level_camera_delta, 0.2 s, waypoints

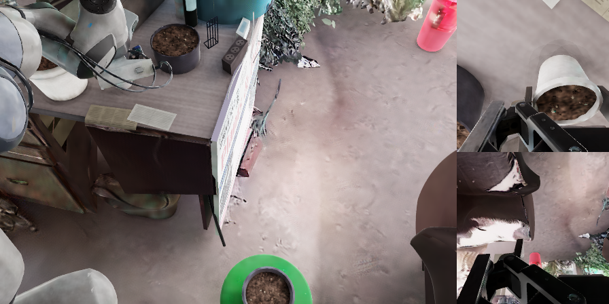R 508 533 112, 19 87 46, -92 -1 40, 88. L -304 768 752, -15 93 34, -91 0 -41, 71. Camera 1111, 0 84 54, 100 0 0

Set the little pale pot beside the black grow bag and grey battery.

L500500502501500500460
